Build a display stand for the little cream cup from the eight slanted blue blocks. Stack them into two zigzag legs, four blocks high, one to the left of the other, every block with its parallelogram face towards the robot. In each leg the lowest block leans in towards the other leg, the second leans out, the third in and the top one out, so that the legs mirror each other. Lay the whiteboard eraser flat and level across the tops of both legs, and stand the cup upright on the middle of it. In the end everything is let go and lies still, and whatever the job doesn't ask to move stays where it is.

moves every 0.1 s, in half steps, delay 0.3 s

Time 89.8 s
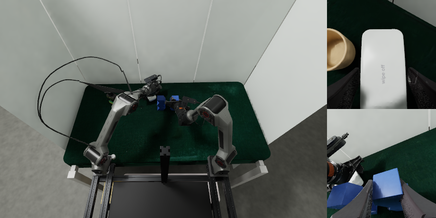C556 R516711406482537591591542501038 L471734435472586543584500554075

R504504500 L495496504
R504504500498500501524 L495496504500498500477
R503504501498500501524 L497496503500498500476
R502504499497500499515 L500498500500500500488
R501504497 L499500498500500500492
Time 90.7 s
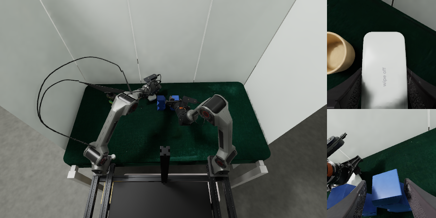C556 R516711407482537591590543500060 L471734436473586543584499554060

hold
hold
hold
hold
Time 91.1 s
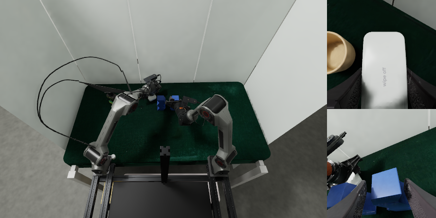C556 R516711406482538591591542500060 L471734436473586543584499554060

R501494487 L500478500
R504488475 L500458500
R510480452 L500418496498504501490
R514474435 L504386492498508501490
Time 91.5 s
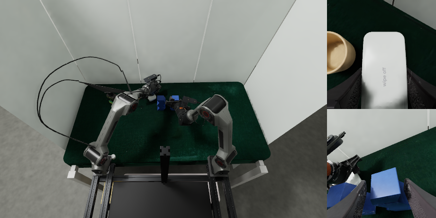C556 R516712406482538591591542500060 L471734436473586543584499554060

R519462418 L510352486495520498490
R522450409503500501500 L516332481496530495490
R521442424506490504500 L522324473496546495490
R517442442511482507500 L526324467498556494490
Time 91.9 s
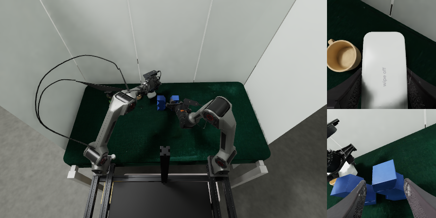C556 R517709399482540590591542500060 L471722435474586544585500552060

R511456462510478505500 L532328460502572495490
R503468469508478505500 L539330456505582496490
R502482482504486505500 L544348452511594500490
R502494489501492502500 L545364449512600504490
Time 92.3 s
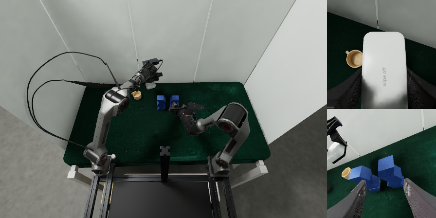C556 R520700387476536590590544506060 L474694431487587547595498530060

R502500493 L547402448514602508490
R502502495 L548432450512604510490
R503502497 L550476450511606513490
R505502496 L551506447509608514490
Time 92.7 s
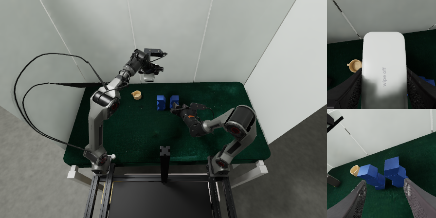C556 R520696384469533589588545514060 L480670424513585551598498479060

R503502497 L553542446507610512490
L554568446504610511490
L557598447500606504490
L558622451494600502490
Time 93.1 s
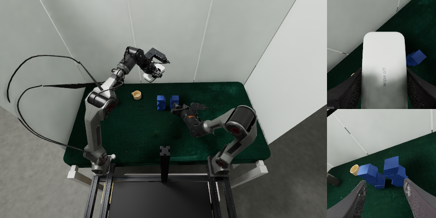C556 R520697384468534589588545515060 L486666416534585541570506429060

L554622463490578497490
L551610470490560495490
L542578480490536495490
L535556485492522496490
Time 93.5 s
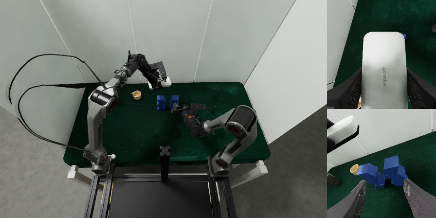C556 R520697384468534588588545515060 L494682409547587516520508402060

L526526490494512496490
L523504494498508494490
L521494494500506494490
L519492493500504494490
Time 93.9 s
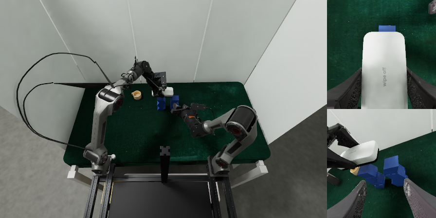C556 R520697384468534588588545515060 L497696407548588502501502400060

L519494493498504494490
L518494491498504494490
L517494494499504496490
L511498494
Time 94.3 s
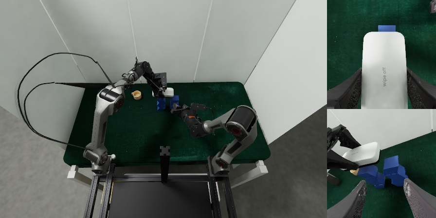C556 R520697384468534588588545515060 L498697407548587502500502400060

L503500497
hold
hold
hold
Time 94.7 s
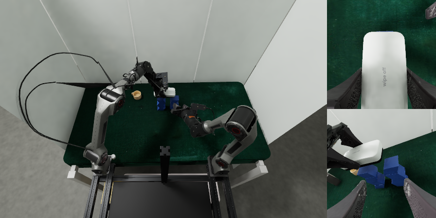C556 R520697384468534588588545515060 L500696406550586501499502400060

L513508500
L525514499499500498490
L530522500
L530524500
L520522503
L515520505
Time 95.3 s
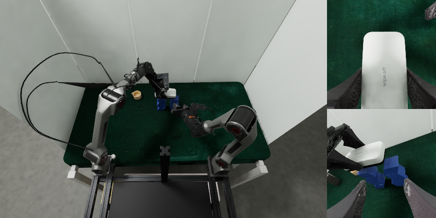C556 R520697384468534588588545515060 L502698405550587499497501400060

L509516507
L504518505
L501516504
L501510502
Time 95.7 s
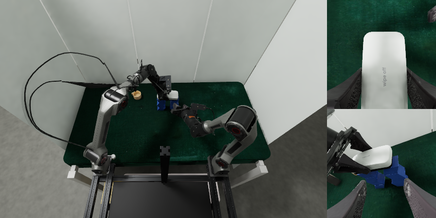C556 R520697384468534588588545515060 L505701405550586499497500400060

L501506502
L501504502
L501504502
L501504502
